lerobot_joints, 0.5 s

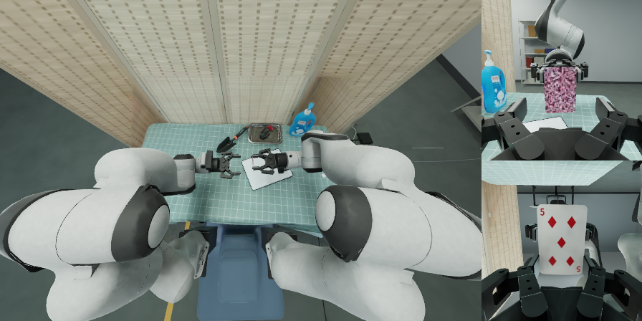R joints 2 12 -15 -141 76 80 -18, 405 -83 259, -8 100 -2, -100 -8 2, 52. L joints -29 12 28 -148 -95 86 111, 400 -7 236, 4 -100 0, -100 -4 2, 85. Camera 152 -25 891, 38 2 -92, 2 -100 -1
{"right_j1.pos": 2.2, "right_j2.pos": 11.7, "right_j3.pos": -15.2, "right_j4.pos": -140.9, "right_j5.pos": 75.7, "right_j6.pos": 80.4, "right_j7.pos": -17.6, "right_grip.pos": 61, "left_j1.pos": -29.2, "left_j2.pos": 11.5, "left_j3.pos": 28.3, "left_j4.pos": -147.8, "left_j5.pos": -95.1, "left_j6.pos": 86.3, "left_j7.pos": 111.5, "left_grip.pos": 100}

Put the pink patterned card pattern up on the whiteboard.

{"right_j1.pos": 2.9, "right_j2.pos": 8.3, "right_j3.pos": -14.6, "right_j4.pos": -143.2, "right_j5.pos": 78.9, "right_j6.pos": 81.7, "right_j7.pos": -17.4, "right_grip.pos": 14, "left_j1.pos": -29.5, "left_j2.pos": 12.9, "left_j3.pos": 27.5, "left_j4.pos": -146.8, "left_j5.pos": -96.8, "left_j6.pos": 86.3, "left_j7.pos": 112.5, "left_grip.pos": 100}
